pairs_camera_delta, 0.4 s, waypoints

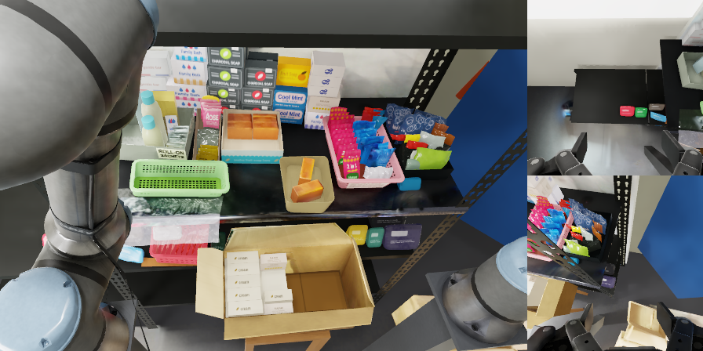R 669 -74 633, -22 23 95, 95 -18 26, 77. L -668 -155 474, -12 27 96, 99 -4 13, 88. Camera 725, 6 -62 -78

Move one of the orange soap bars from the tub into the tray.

R: position x=-28 y=+35 z=-27 rotation rx=-2.6 ry=-6.6 rz=-4.4 grip=+6 | L: position x=+33 y=+48 z=-20 rotation rx=-4.8 ry=-1.3 rz=-1.6
